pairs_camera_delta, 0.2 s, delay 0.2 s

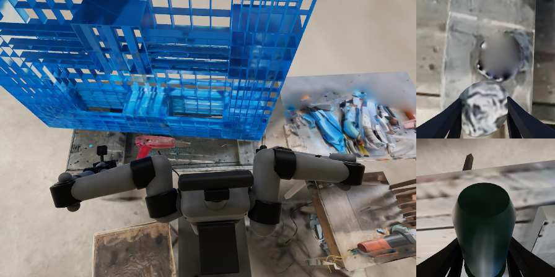R 284 97 1282, 5 13 99, -99 -9 6, 41. L -485 138 1245, -5 -5 100, 99 -12 5, 41. Camera 1202, -1 -46 -89

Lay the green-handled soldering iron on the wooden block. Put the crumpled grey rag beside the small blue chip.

R: position x=+4 y=-11 z=-19 grip=-41 | L: position x=-18 y=-14 z=-12 rotation rx=-0.1 ry=+0.2 rz=+0.0 grip=-13
